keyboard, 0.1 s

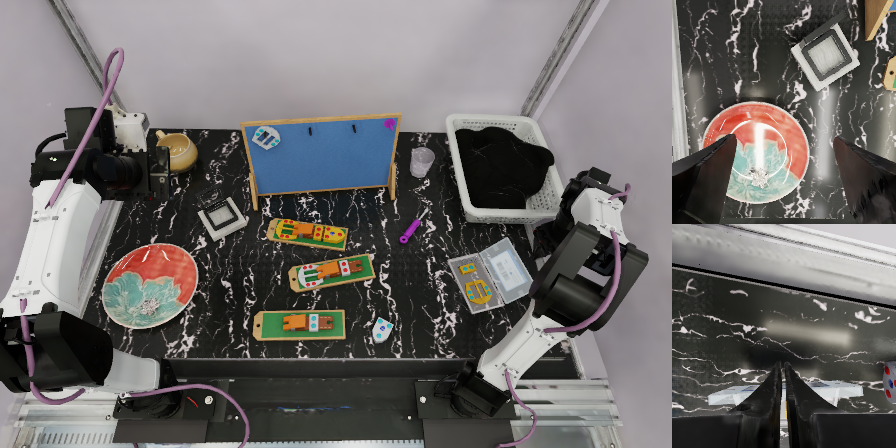R 501 807 432, 26 96 5, 23 -1 -97, 0. L -363 639 478, -1 78 62, 100 0 2, 77. Camera 889, 2 84 54, 100 -2 0

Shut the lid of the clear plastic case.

R> a7 f8 s5 k1
